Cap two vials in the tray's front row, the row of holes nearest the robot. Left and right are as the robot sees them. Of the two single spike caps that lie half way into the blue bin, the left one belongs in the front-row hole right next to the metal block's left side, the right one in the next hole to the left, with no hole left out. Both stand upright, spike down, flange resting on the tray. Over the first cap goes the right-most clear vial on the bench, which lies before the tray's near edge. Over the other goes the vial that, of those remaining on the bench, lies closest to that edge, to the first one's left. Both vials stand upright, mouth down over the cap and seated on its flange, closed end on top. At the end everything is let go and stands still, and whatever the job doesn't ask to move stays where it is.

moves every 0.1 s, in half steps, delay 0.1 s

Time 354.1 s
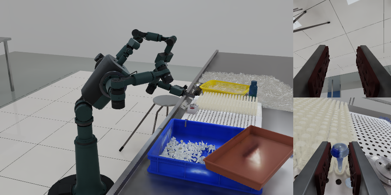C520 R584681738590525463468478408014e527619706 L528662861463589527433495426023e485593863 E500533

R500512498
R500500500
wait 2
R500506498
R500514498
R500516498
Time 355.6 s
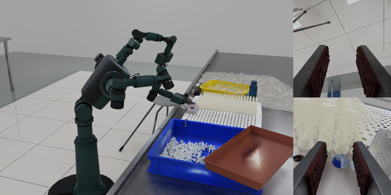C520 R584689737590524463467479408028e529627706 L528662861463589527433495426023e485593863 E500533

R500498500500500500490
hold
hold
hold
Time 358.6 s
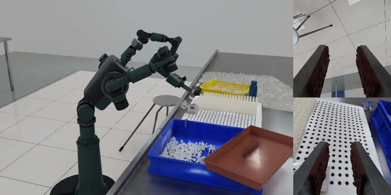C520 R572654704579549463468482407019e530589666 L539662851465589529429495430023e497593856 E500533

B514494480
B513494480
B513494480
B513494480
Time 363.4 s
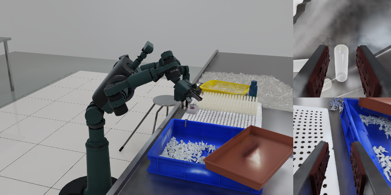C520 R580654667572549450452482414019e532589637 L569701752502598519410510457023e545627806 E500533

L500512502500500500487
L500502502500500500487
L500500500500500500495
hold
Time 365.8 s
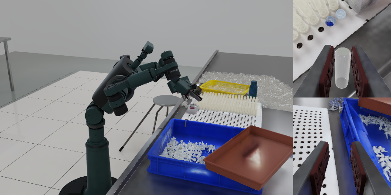C520 R580654667571549450452482414019e532589637 L572683746541573446415509448014e541640857 E500533

L504484496470502484500
L502486498468502484500
L502486498468500484500
L504486498470500484500
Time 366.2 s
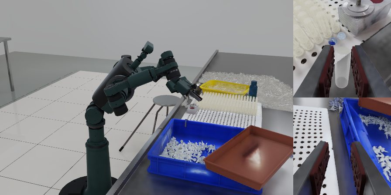C520 R580654667571549450452482414019e532589637 L572679745549552430416507447014e534656867 E500533

L502486496470500484500
L502488496468500486500
L502488498468502486500
L502488498470502484500
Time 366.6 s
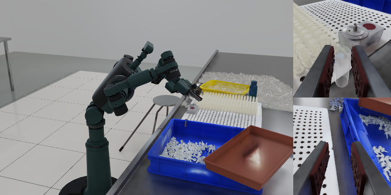C520 R580654667571549450452482414019e532589637 L573674744553527419416504446014e524675871 E500533

L500486496470500484500
L498486496468500486500
L500488496468502486500
L500488496470502486500
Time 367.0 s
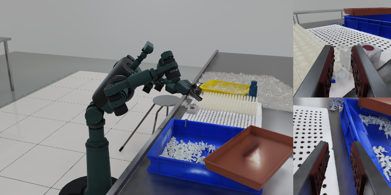C520 R580654667571549450452482414019e532589637 L574670744554500416416502446014e512693869 E500533

L498496498484500494500
L498504498
hold
hold
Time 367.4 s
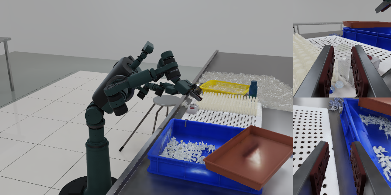C520 R580654667572549450452482414019e532589637 L573670743554493416416500446014e505704863 E500533

L516520484e500514480
L542560454502496504500e504534440
L540568446504494506500e504534432
L514532470e502516464
L502504492
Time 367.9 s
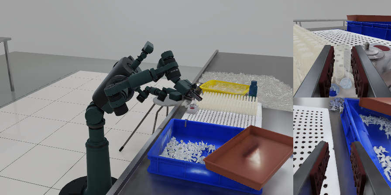C520 R580654667572549450452482414019e532589637 L580680735557496418418499443014e505707856 E500533

hold
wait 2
L500504498
L500508498
L500506500
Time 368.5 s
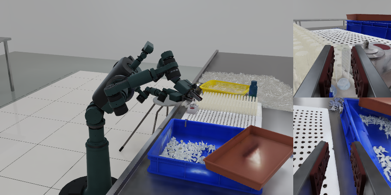C520 R580654667572549450452482414019e532589637 L580681735557496418418499443014e505708855 E500533

L500506498
L500508498
L500506498500502498500
L502504496
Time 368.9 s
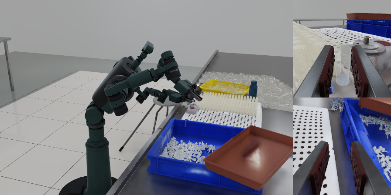C520 R580654667572549450452482414019e532589637 L580683735556496417417500444014e504709854 E500533

L502504496
hold
L502502498
L502502496
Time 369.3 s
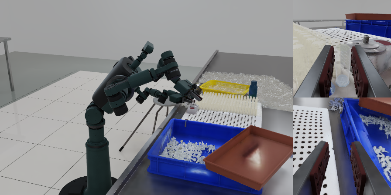C520 R580654667572549450452482414019e532589637 L581683734556495417417500444014e504709854 E500533

L502502496
L502502498
L502502498
L502502496
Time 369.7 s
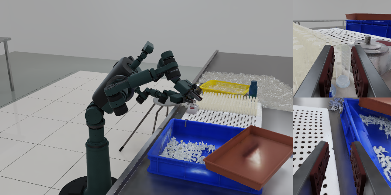C520 R580654667572549450452482414019e532589637 L581683734556495417417500444014e505708854 E500533

L502502496508500506500
L504502496514500510500
L506500498516500510500
L504498500512500506500
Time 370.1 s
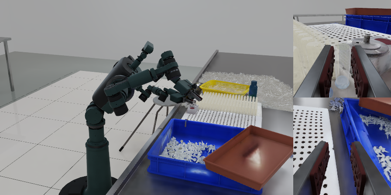C520 R580654667572549450452482414019e532589637 L581683732556505417417499444014e512702856 E500533

L504498500512498506500
L504500496514500510500
L504500496516500510500
L504496500510500506500
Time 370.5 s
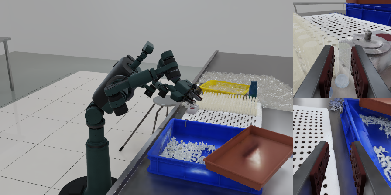C520 R580654667572549450452482414019e532589637 L582683731555517418417500444014e521693858 E500533

L502496500
hold
hold
hold
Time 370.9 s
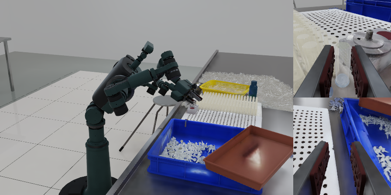C520 R580654667572549450452482414019e532589637 L582684731555519418417500444014e524690859 E500533

L500498500502500500514
L502496500502500500508
hold
hold
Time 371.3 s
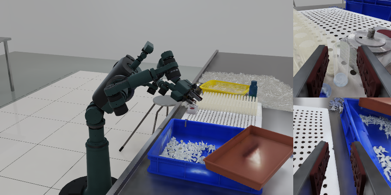C520 R580654667572549450452482414019e532589637 L582684731554520418417499444023e524689859 E500533

L494498508
L490498514
L488496520508500498500
L488492522518500496500
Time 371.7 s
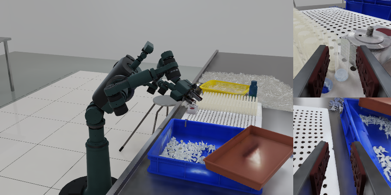C520 R580654667572549450452482414019e532589637 L580684734555522419417501444023e525686861 E500533

L494490516516500496500
L494486514522502496500
L494488514532504494500
L496486514534506494500
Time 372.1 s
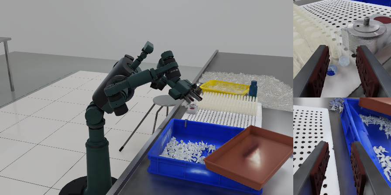C520 R580654667572549450452482414019e532589637 L578682737554534423416514447023e531673863 E500533

L496482514534506494500
L496480514534508494500
L496482514534508494500
L496480516534508494500
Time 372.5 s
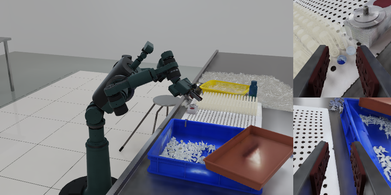C520 R580654667572549450452482414019e532589637 L577680741552552432415531458023e538652862 E500533

L494482514534510496500
L494482514534510496500
L494482514534512496500
L494484514532512498500
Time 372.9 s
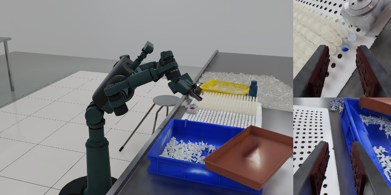C520 R580654667572549450452482414019e532589637 L575677744548567444413542475023e540633858 E500533

L494484514532512500500
L494484514532514500500
L494484514532514500500
L492484514532514500500
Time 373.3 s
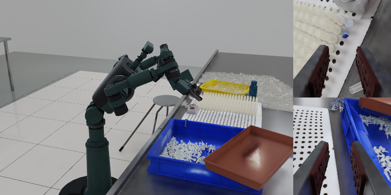C520 R580654667572549450452482414019e532589637 L574674748543579457411546496023e539618851 E500533

L492484514532514502500
L492486514532516504500
L492486512530516504500
L494486514530516504500
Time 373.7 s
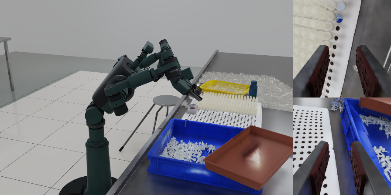C520 R580654668572549450452482414019e532589637 L573672751538589474411543518023e539609842 E500533

L492486514530516506500
L492486514530516506500
L492486514530518508500
L494486514530518508500
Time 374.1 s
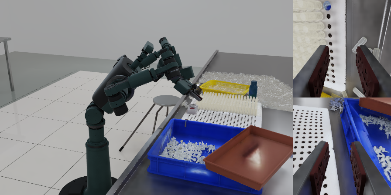C520 R580654668572549450452482414019e532589637 L572669755531595491414532539023e538604833 E500533

L492488512528518510500
L492486514528518510500
L492486514528516510500
L494492506516510506500
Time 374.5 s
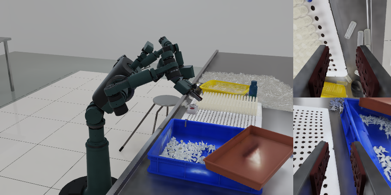C520 R580654668572549450452482414019e532589637 L570666758524597508419515556023e537602824 E500533

hold
hold
hold
L504534502504508502500e514526502
L504604502510528504500e542584506
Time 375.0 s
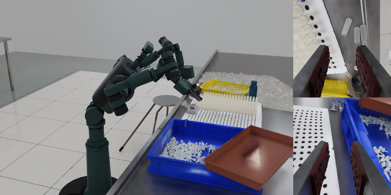C520 R580654667572549450452482414019e532589637 L570668758523597510421513560023e539607821 E500533

L496652496510544506500e554628510
L488622492506536506500e538610508
L490554496502514504500e514550504
L496512500
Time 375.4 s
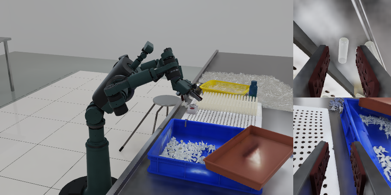C520 R580654667572549450452482414019e532589637 L569691757522597510436506577023e546622822 E500533

L500500500
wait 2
L504510502504504502500
L508522504508506506500
L508522504506504506500
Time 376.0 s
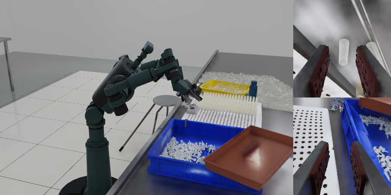C520 R580654667572549450452482414019e532589637 L570692757521597512438504579023e546624822 E500533

L504522504
L504526504502502502500
L504518502
L504516502
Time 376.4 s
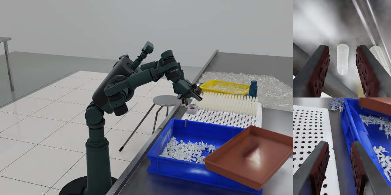C520 R580654667572549450452482414019e532589637 L571697758519597514439501579023e546627820 E500533

L506520504
L506520504
L506516504
L506510506
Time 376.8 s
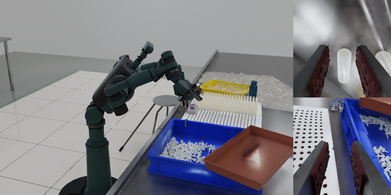C520 R580654667572549450452482414019e532589637 L572701759519597514439501580023e547629821 E500533

L508506506
L506504504500500500488
L500502502500500500488
L500500500500500500495
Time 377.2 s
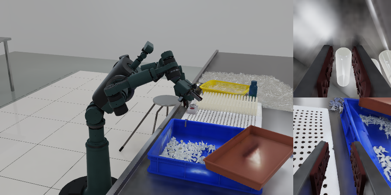C520 R580654667572549450452482414019e532589637 L573702760519597514440501580014e547629822 E500533

hold
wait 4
L496474496496496498500
L492450490492494496500
L496456490482488492500
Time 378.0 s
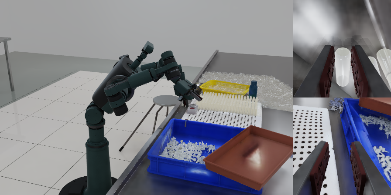C520 R580654667572549450452482414019e532589637 L573697759520597512438504578014e547628824 E500533

L500470492474482490500
L504480494472482490500
L504484494472482490500
L504486494470482492500
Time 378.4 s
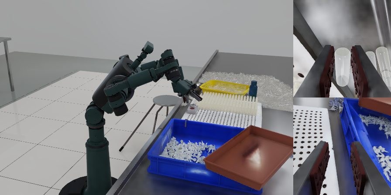C520 R580654667572549450452482414019e532589637 L573692757527596495428524566014e546628833 E500533

L504486496470482494500
L504486496470482494500
L504488496470482494500
L504488496470482496500
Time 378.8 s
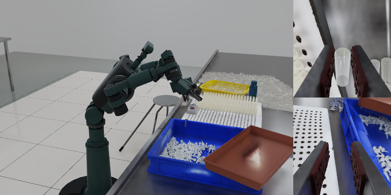C520 R580654667572549450452482414019e532589637 L573689755534591477422541547014e545632844 E500533

L504486496468484496500
L504488496468484498500
L504488496468484500500
L504488496468484500500
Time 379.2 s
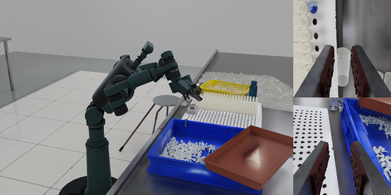C520 R580654667572549450452482414019e532589637 L574686754539583459418551525014e542640855 E500533

L502488494468484500500
L502488496468486500500
L504488496468486502500
L506488496466486504500
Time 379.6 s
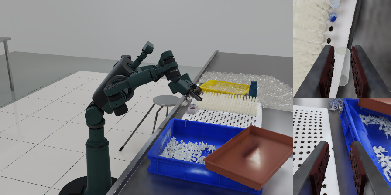C520 R580654667572549450452482414019e532589637 L575683753544571445416554502014e538650863 E500533

L504488496466488502500
L502490496468488504500
L502490496468490506500
L502488496466490506500
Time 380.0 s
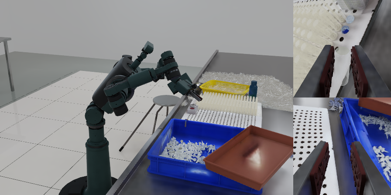C520 R580654667571549450452482414019e532589637 L575679751547556432415549481014e532661869 E500533

L502488496466490506500
L502490494466492506500
L502490494466494506500
L502488496466494508500
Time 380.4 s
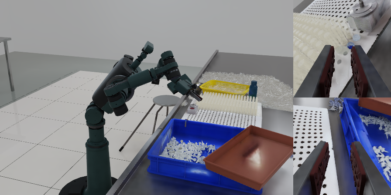C520 R580654667571549450452482414019e532589637 L576676750549539422415538465014e524674872 E500533

L502490496466494508500
L500490496466496508500
L500490496464498508500
L502488494464498510500
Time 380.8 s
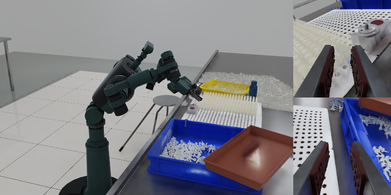C520 R580654667571549450452482414019e532589637 L576673749551520416414522453014e515687872 E500533

L502490494466498510500
L500488494466500508500
L500488494466502510500
L500496498480502506500
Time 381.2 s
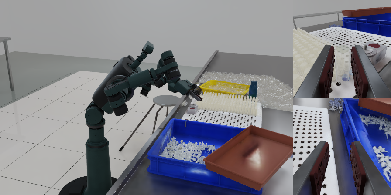C520 R580654667572549450452482414019e532589637 L577670748550501413413503450014e508697870 E500533

hold
hold
hold
hold
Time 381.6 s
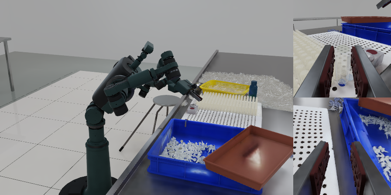C520 R580654667572549450452482414019e532589637 L577670748549499413413501451014e506700867 E500533

L512520484502500502500e506508484
L530560452504500502500e516520456
L528568446504502502500e516520452
L510532472e508510476
L502504494
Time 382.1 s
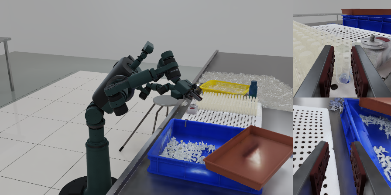C520 R580654667572549450452482414019e532589637 L582681740549502413413501451014e508703862 E500533

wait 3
L500502498
L500506496
L500508496
L500508496
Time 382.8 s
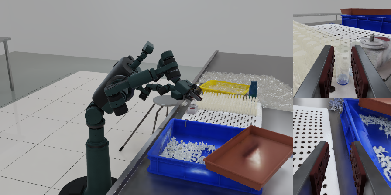C520 R580654667572549450452482414019e532589637 L582681740549502413413500451014e508703861 E500533

L500504496
L500502496
L502502496
hold
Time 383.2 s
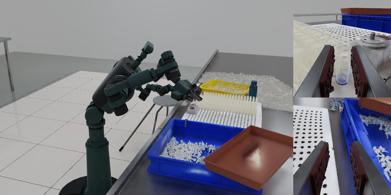C520 R580654667572549450452482414019e532589637 L582682739549502413413500451014e508704860 E500533

L502502498
L502502496
hold
L502502498
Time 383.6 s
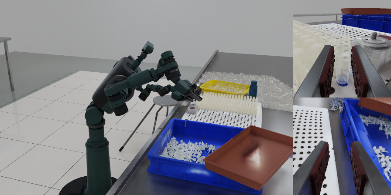C520 R580654667572549450452482414019e532589637 L583682739549502413413500451014e508704859 E500533

L502502496
L502502496
hold
L502500498508500504500
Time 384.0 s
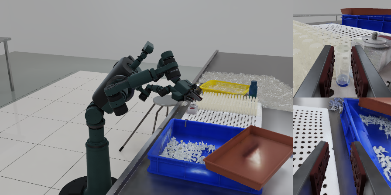C520 R580654667572549450452482414019e532589637 L583683738549501413413500451014e509703859 E500533

L502500496516500508500
L502498496518500510500
L504498498518500510500
L504498498518500510500
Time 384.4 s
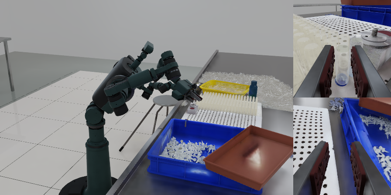C520 R580654667572549450452482414019e532589637 L583683737548516414413500451014e515698859 E500533

L504498496518500510500
L502500498510500504500
hold
hold
